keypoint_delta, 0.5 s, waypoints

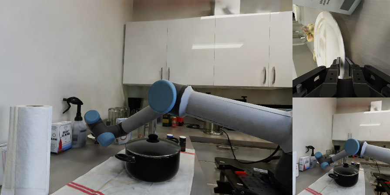R -296 284 947, -8 62 78, 7 79 -62, 11. Camera 320, 0 0 100, 100 -4 0

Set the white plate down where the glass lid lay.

R500475492499485506497470523
